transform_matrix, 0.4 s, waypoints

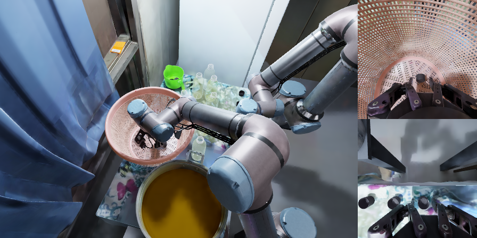R 218 -66 21, 0 0 -100, 5 100 0, 50. L 560 34 63, -22 -9 -97, -38 92 0, 52. Camera 356 505 1036, 13 -53 -84, -97 -24 0
right matrix: -0.999 0.054 0.000 0.218 0.054 0.999 0.000 -0.066 0.000 0.000 -1.000 0.021; gripper: 0.050
left matrix: -0.897 -0.383 -0.219 0.560 -0.372 0.924 -0.095 0.034 0.239 -0.004 -0.971 0.063; gripper: 0.052

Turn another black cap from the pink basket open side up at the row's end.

right matrix: -0.999 0.052 0.000 0.218 0.052 0.999 0.000 -0.066 0.000 0.000 -1.000 0.021
left matrix: -0.908 -0.357 -0.222 0.554 -0.346 0.934 -0.088 0.032 0.238 -0.004 -0.971 0.036; gripper: 0.012
